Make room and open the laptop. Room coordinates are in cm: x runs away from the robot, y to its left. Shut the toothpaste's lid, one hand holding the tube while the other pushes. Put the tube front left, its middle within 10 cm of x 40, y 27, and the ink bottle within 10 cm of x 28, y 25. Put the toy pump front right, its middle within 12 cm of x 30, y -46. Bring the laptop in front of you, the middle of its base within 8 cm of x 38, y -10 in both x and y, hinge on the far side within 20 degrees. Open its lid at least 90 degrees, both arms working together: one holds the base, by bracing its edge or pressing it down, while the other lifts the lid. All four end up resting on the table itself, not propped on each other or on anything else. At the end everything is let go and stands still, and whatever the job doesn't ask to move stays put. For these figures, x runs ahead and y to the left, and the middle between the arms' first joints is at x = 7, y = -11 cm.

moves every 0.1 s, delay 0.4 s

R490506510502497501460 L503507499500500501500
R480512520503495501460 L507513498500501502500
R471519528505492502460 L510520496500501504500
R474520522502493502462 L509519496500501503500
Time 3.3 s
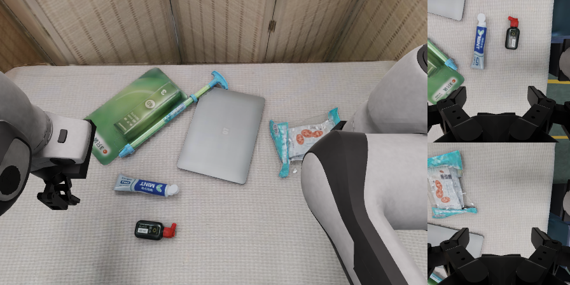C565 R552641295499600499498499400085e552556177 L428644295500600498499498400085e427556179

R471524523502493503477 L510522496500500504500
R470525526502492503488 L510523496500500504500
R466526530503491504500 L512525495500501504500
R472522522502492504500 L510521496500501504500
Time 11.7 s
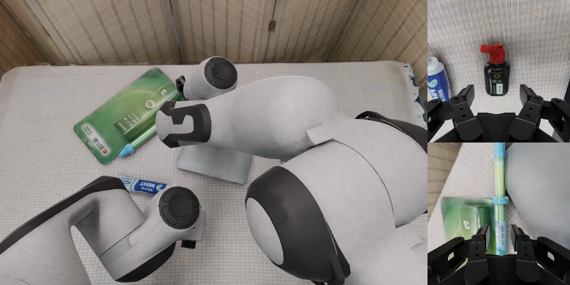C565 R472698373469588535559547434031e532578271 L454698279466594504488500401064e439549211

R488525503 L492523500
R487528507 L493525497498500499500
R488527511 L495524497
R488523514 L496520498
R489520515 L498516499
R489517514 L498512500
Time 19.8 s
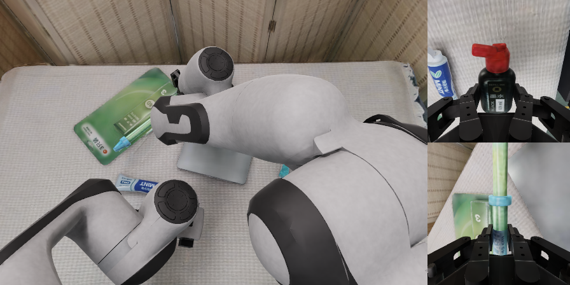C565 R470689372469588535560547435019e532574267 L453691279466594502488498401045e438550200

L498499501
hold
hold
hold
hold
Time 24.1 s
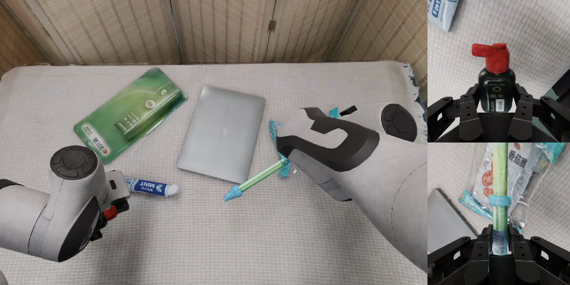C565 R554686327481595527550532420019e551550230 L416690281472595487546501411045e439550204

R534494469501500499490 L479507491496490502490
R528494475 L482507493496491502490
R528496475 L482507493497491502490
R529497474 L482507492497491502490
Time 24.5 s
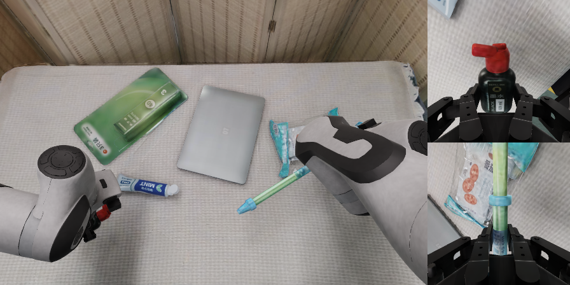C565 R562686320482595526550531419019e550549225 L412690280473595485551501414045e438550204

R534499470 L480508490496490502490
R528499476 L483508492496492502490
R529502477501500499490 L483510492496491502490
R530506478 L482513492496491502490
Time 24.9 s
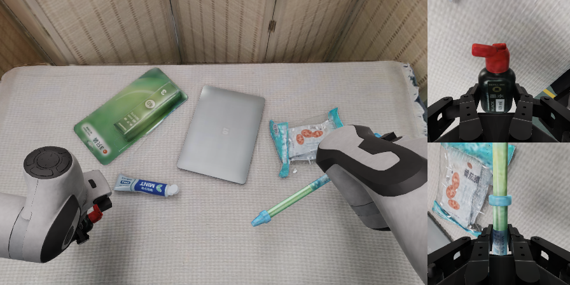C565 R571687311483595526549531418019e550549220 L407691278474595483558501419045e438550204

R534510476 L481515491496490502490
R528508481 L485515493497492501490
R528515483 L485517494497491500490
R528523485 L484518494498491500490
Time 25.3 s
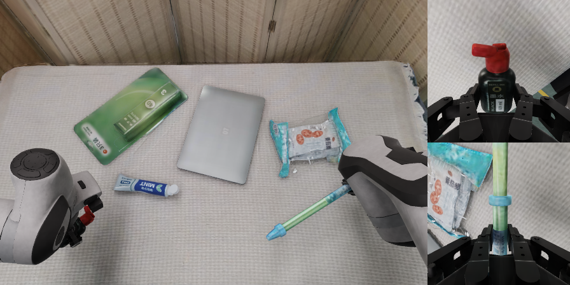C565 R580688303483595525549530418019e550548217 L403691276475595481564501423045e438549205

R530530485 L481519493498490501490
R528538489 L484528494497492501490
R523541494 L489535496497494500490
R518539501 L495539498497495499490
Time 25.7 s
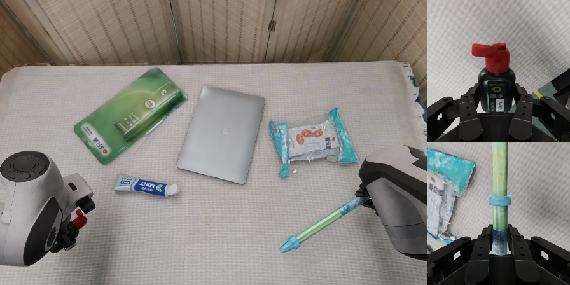C565 R587690297484595526549530418019e552548217 L399692273476595478569501428045e437549207

R515535505 L499538500497496498490
R513530507 L501534502497497498490
R512522507 L500526505497497499490
R510519507 L500522506498498500490
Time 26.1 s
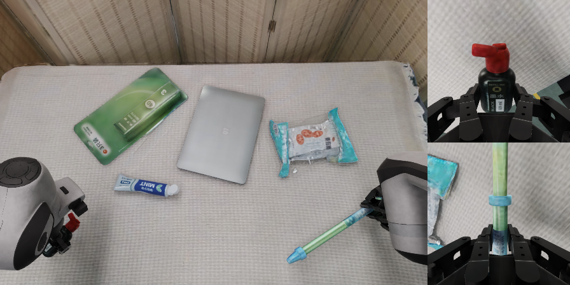C565 R592699291482594528548533419019e558549224 L393697271476594477574503433045e433549214

R509516506499499497490 L499520507
R508515506500499497490 L499520506
R508515505499499497490 L500520505
R508515505499499497490 L500519505
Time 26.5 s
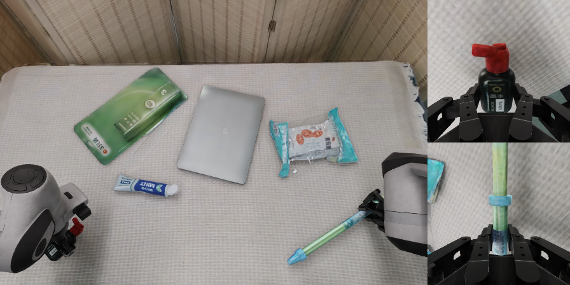C565 R594705291482595527548533419019e563552232 L393704269478594476575501434045e427549223

R508515505499499497490 L500518505
R508514505499499497490 L500518505
R508513504499499496490 L500516505
R508511504499500496490 L500514505
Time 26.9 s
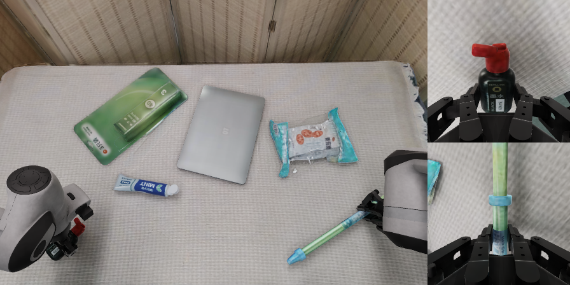C565 R594708291481594527548533419019e564553235 L393706270477594476575502434045e424549226

R508509504499500496521 L499513505498498499519
R508508504499499497521 L499512505498498499519
R508507504499499497521 L499511504498498499519
R508507504499499497513 L499511504498499499512
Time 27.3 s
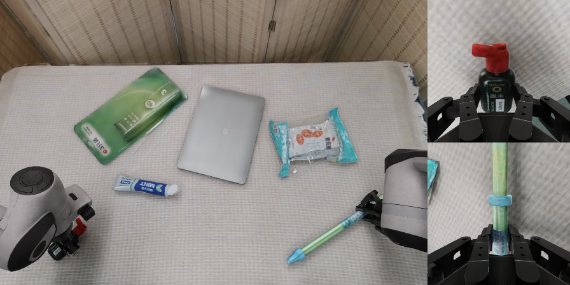C565 R594709292481594527548533419019e565554237 L393708270477594476575502434045e422550229

R508508503499499497500 L499511503
R507508503499499497500 L500512503
R507508503499499497500 L500512502
R507508502499499497500 L500512502
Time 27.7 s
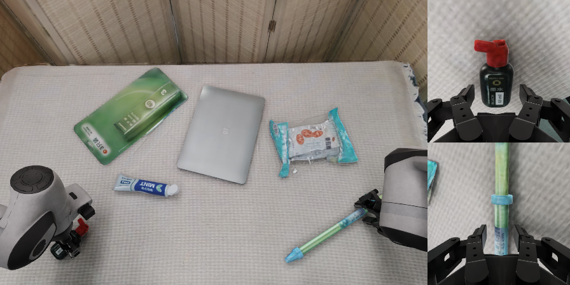C565 R594710292482594528548533419039e566554238 L393708270477594476575501434064e421550229

R507508502499499497500 L500512502
R507508503498499497500 L500512502
R507508503498499497500 L500512502
R507508503498499497500 L500511502
R507508502498499497500 L502511500
R507508502498499497500 L503509498
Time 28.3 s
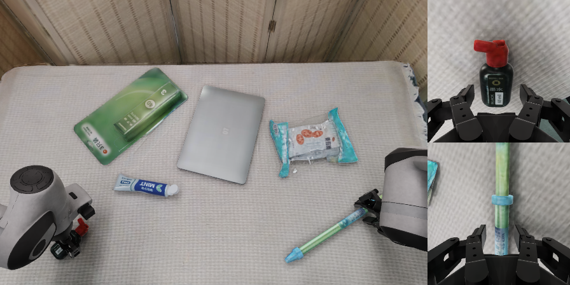C565 R594710292482594528548533419040e566554238 L393708270477594476575501434064e421550230

R507508502498499497500 L503507496
R507508502498499497500 L502505496
R507508502498499497500 L502503496
R506508502 L502503496
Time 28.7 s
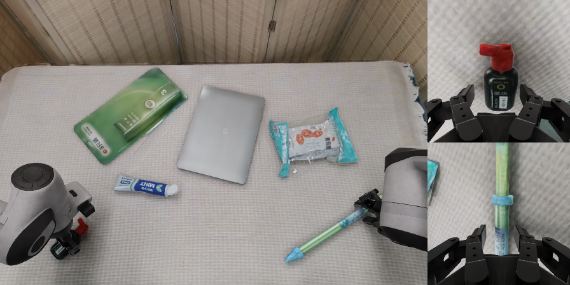C565 R594710292482594528548533419040e566554238 L393710272477594475576501435064e419551232

R504506502 L502503495
R503504502 L502503495
R502502501 L502503495
R502500500 L502503495
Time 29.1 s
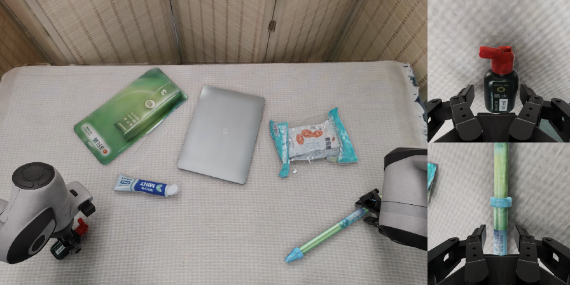C565 R595710292483595527549532419040e566554239 L393711272478594475576501435064e418551233

R502500500 L502503495
R502500500 L502503495
R502500500 L501502496
R502500500 L501502496
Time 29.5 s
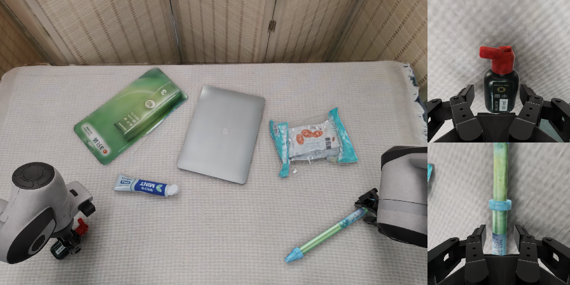C565 R595712292483595526549531419040e567555241 L393711272478594475576500435064e418551233

R502500500 L500500497
R502500500
R502500500
R502500500
R502500500
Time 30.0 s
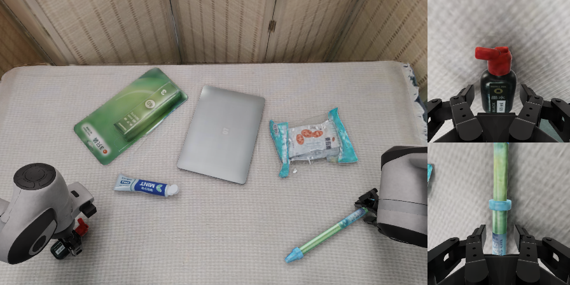C565 R595712292483595526549531419040e567555241 L393711271478594474576500435064e417551234

R502500500
R502500500
R502500500
R502500500
R502500500
R505483497 L505478506
R507466493 L510458512
R500445496500501500500 L519445521502505498500
R488427500501503502500 L526437529505512497500
R466434500500504505500 L528448527506515496500
R451449497498504507500 L529463522506515495500
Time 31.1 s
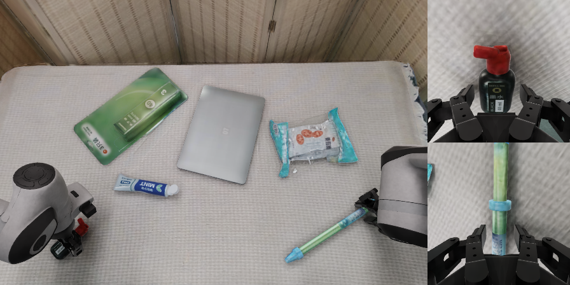C565 R596711292484595525551530419040e566555239 L394711271480594472577497437064e419551232

R444468493496504508500 L527478517505514493500
R455483490495503506500 L522489509503510493500
R456492490493503506500 L521495507503510492500
R456496491492504507500 L522497509503511491500
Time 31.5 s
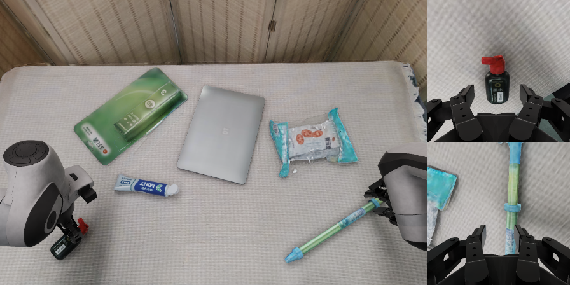C565 R595697296483595524549530418040e560550227 L400697279482595476572496431064e430549220

R451497493492504508500 L525497513504513490500
R460496493493504506500 L522497513505511491500
R458495494493504506500 L522498515505511491500
R456494494493505507500 L523499516505512491500
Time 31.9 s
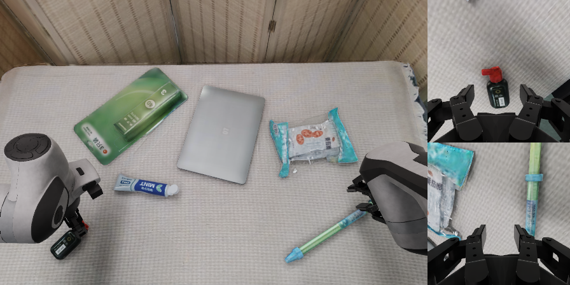C565 R582692297477595522545530416040e553549218 L405694283484597480564494423064e433549215

R451494495493505508500 L525499518505513490500
R460493496494505507500 L522500516505511491500
R458493498494505507500 L523501517505511491500
R456493499494506508500 L524502518505512490500
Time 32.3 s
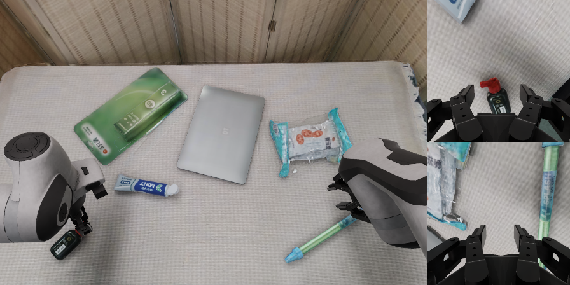C565 R570693298471594516541527413040e552549219 L410694285489598483555491417064e432548215

R451493500493506509500 L527503519504513489500
R460494499494506508500 L523503517503510491500
R459495499494506508460 L523504518503511491500
R457497500493506509460 L524505520504511490500
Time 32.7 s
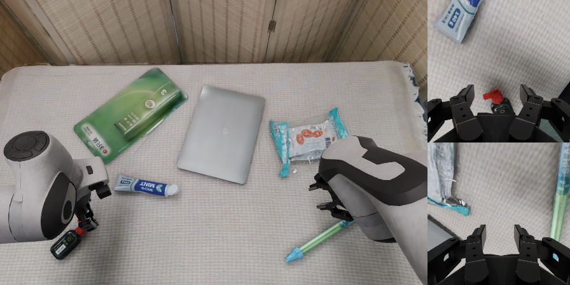C565 R558693298466593510537524410040e551549219 L415693288494599487545491411064e431548214

R452498500492506509462 L526506522504513489500
R460499500493505508477 L522506519504510491500
R459500500492505508491 L523506519503511491500
R457501500491506508500 L524506520504512490500
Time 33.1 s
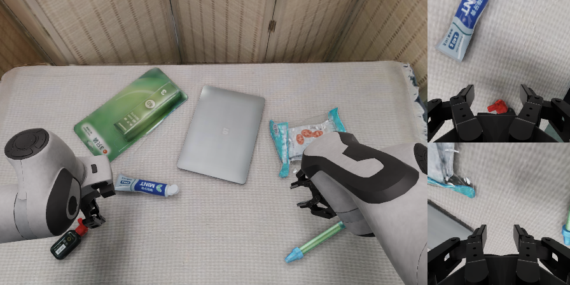C565 R546692299459591507533522408031e549549219 L420693291500599489535490407064e430548215

R452501501490506509500 L526505521504513489500
R460501501492505508500 L521505519504510491500
R459500501492505508499 L521505519504510492500
R457500501491506509499 L523505520504511491500
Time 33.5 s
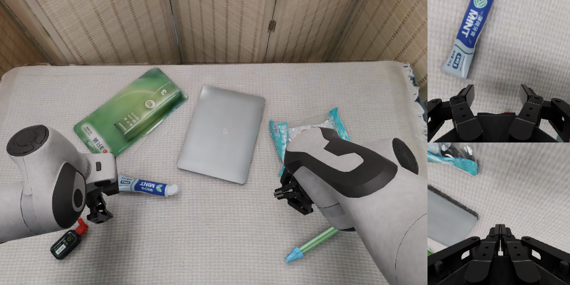C565 R533691300453588504529519406001e549549221 L425694295507599491524490403064e429548218

R452500500491506509499 L525505522504513490500
R461500500492505507499 L521505519504511492500
R460500500492505507499 L522505519504511492500
R458499500491505508499 L523505519504511491500
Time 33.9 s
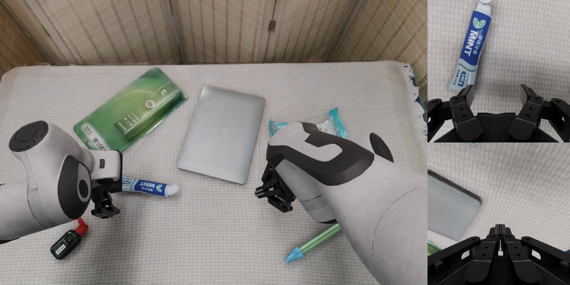C565 R521692300447585500524515404001e548549225 L430694298514599492513491401064e429549222

R454499501491506509499 L525505520504512490500
R461499500492505508499 L521505518503510492500
R465500500492504507499 L520504517503510492500
R470499500493504506499 L519504515502509492500
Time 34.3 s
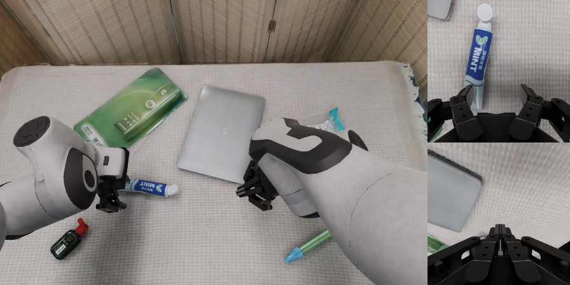C565 R509692301442581497520511403001e547550229 L435695302520598493502493400064e428549226

R473498500493504506499 L518503514502508493500
R476498500494504505499 L517502512502507494500
R479498500494504505499 L516502511502506494500
R482497499495503504499 L515502510502505494500
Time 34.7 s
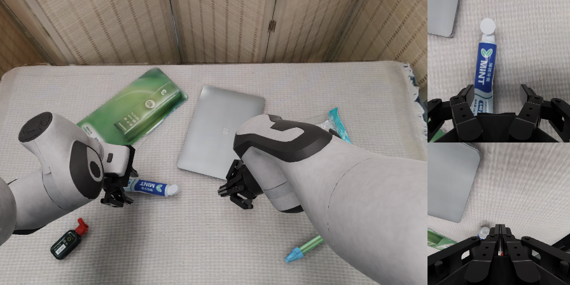C565 R498692301436577495517507402001e546552234 L439696305525597494492496400064e428550230

R485497499495503504499 L514501509502504495500
R486497499495503504499 L513501509502504495500
R487497499496503503499 L514501509502504495500
R487497499496503503499 L514501509502504495500
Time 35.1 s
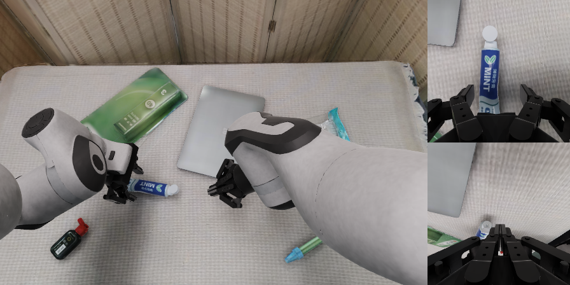C565 R492693302433574493515504401001e545553237 L442696307529596493486497401064e428551232

R489497499496503503499 L513501508501504496500
R492497499496502502499 L512501507501503496500
R494496499497502502499 L511501507501502497500
R496496498497502501499 L510501506501502497500
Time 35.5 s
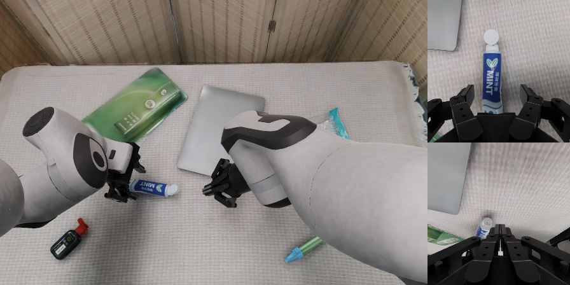C565 R488693302431572493514503401001e545553239 L443696308530595493483498401064e428551234

R496496498497502501499 L509501506501502497500
R496496497497502501499 L509501506501502497500
R497496498497502501499 L509501506501502497500
R497496498497502501499 L509501506501501497500
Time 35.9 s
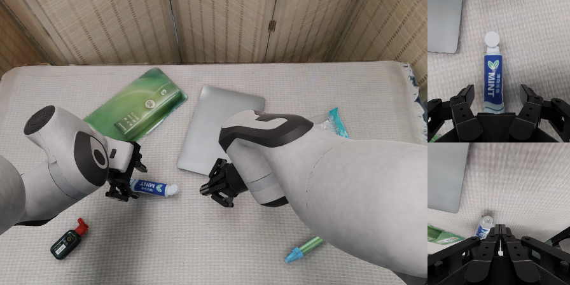C565 R487693302431572492513502401001e545554240 L444696309531595493482498402064e428551234

R497496498497502501499 L509501506501501497500
R497496498498502501499 L508501505
R497496498498502501499 L507501504
R497496498498502501499 L506501504
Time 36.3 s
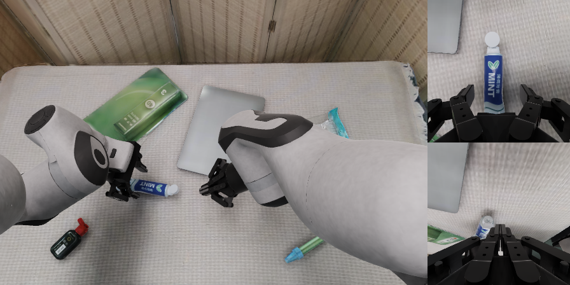C565 R487693302431572492513502401001e545554240 L444696309531595492482498402064e428551234

R497496498498502501499 L505500503
R497496498498501501499 L502500502
R498496498
R498497498
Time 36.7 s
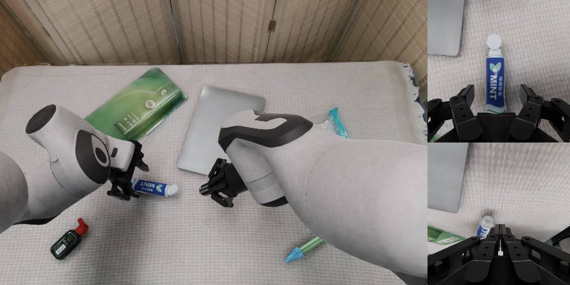C565 R487693302431572492513502401001e545554240 L445696309532594493481499402064e428551235

R499497498
R499497498
R499497498
R499497498
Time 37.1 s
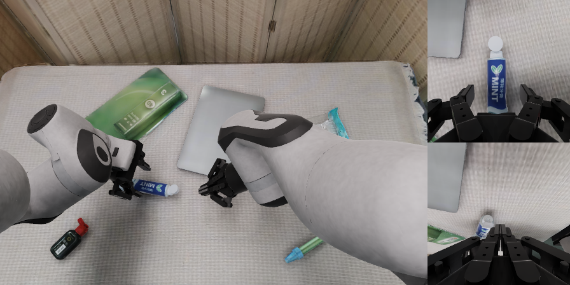C565 R486693302430571492512501401001e545554240 L446697310533594493481499402064e428551236

R499497498
R500497499
R500497499
R501498500
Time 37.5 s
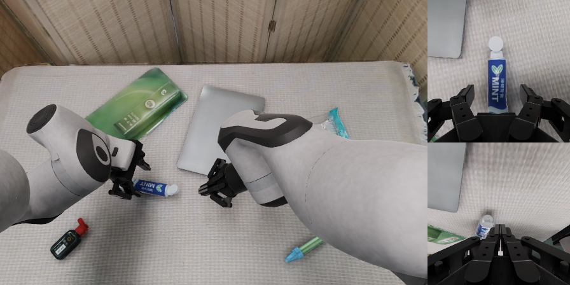C565 R486693302430571492512501401001e545554240 L446696310534594493481499402064e428551236

R501498500
R501498500
R501498500
R489501502 L505513499
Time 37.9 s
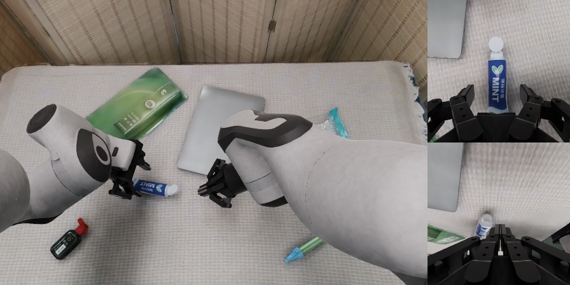C565 R486692302430571491512500401001e545554240 L446696310534594493481499402064e428552236

R476504505 L509525498
R477504505 L508524499
R474509506 L508528500
R476513508 L508527501
R477515509 L508525502
R484514508 L506518502
R486513508 L504512503
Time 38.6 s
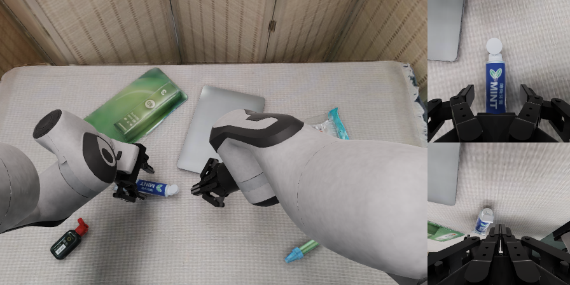C565 R480691302429570491513500401001e544554241 L448701309535593492481499402064e429553240

R489512508 L502507504
R489511508 L501504504503500502500
R490510507 L501504503503500502500
R490510507 L502504502502500502500
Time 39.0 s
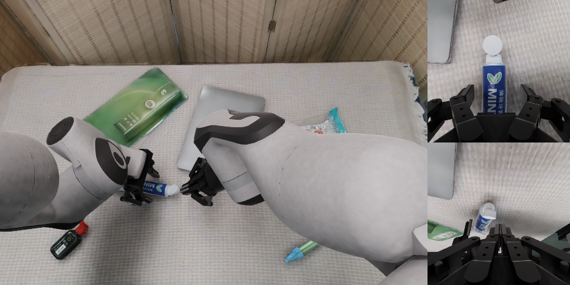C565 R474693303429570491513500401001e542556244 L450708308535593491481498402064e429555246

R491509506 L502504502
R491509506 L501504502
R492509506 L501504503
R495509506 L501503503
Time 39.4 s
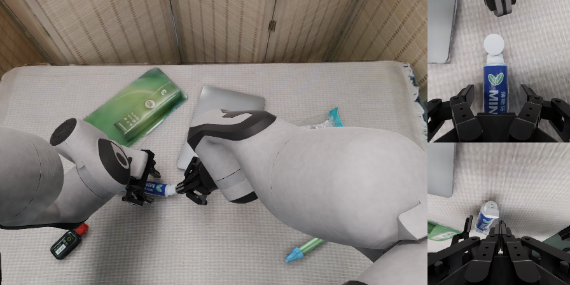C565 R470694304429570490513500401001e541557246 L450709309535593492481498402064e430556248

R498508505 L501502503
R500508505 L501502503
R501507504 L501501503
R501507504
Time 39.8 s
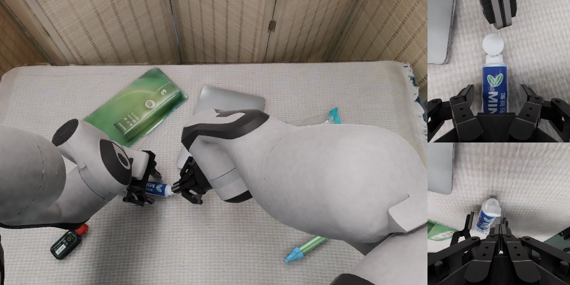C565 R468694304429570490513500401001e541558248 L451710308535593491481498402064e430557249

R501507504
R501507504
R501507504
R501507504
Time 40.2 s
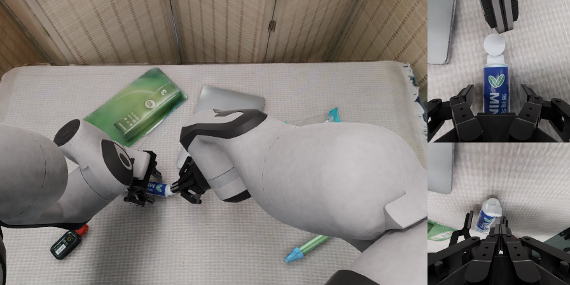C565 R467695304429570490513500401001e540558248 L451710309534594492480499402064e430557250

R500506504
R499504503
R499502502 L498500499
L498500498
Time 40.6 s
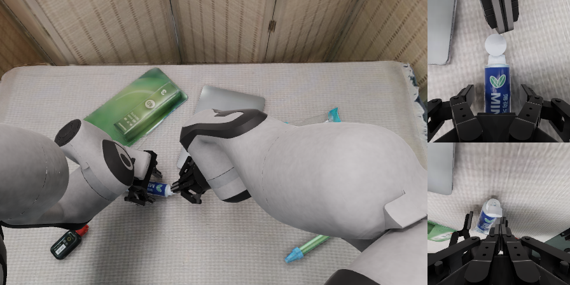C565 R467695305430570491512500401001e540558249 L451710309534594493480499402064e430557250

L498500498
L498500498
L498500498
L498500498
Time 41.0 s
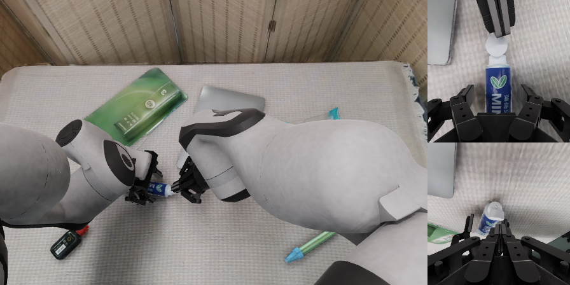C565 R467696305430571491512499401001e540559250 L451711309533594493480500402064e430557250

L498499498500499500460
L499499499500499500460
L500499499500500500460
L500499499500500500460
L501499499500500500466
L501499499500500500465
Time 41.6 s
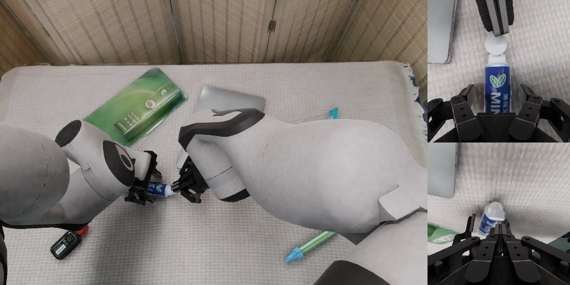C565 R467696305430571491512500401001e540559250 L451711309533594493481499402054e430557250

L501499499500500500465
hold
hold
hold
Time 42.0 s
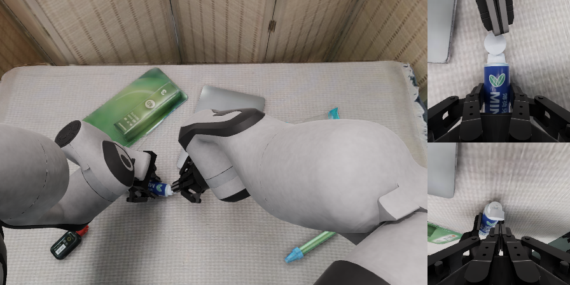C565 R467696305430571492512500401001e540559250 L451711309533594493481499402035e430557250

hold
R502510499
R503519499
R506526498
R507529498
R505523499
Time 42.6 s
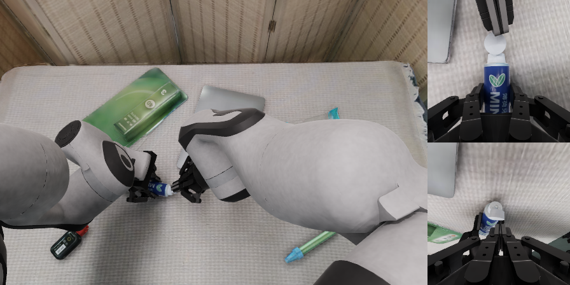C565 R467696305430571492512500401001e540559250 L451711309533594493481500402035e430557250

R502521500 L501499499
R501518501 L501499499
R501514503 L501499499
R500513504 L501499499
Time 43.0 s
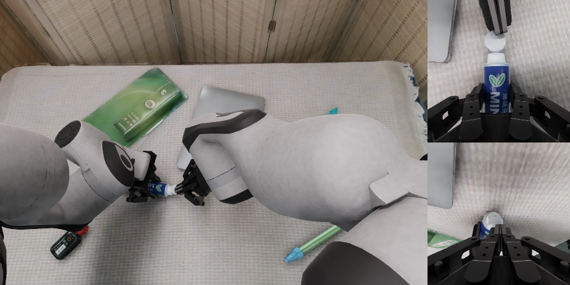C565 R469702305431572492512501401001e540561253 L451711309533594493481500402035e430557250

R499511505 L501499499
R497511505 L501499499
R494509506 L501499499
R492508506 L501499499
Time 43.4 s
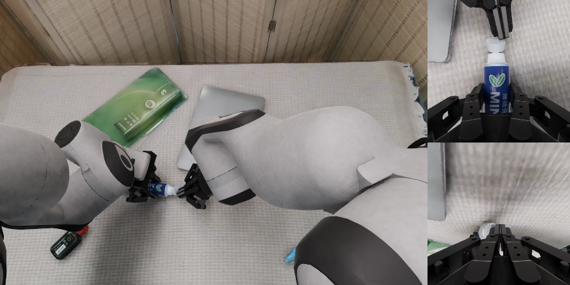C565 R470707304431572491512500401001e540564258 L451711309533594493481500402035e430557250

R492506506 L502499499
R492504505 L502499499
R492504505 L502499499
R492503505 L502499499
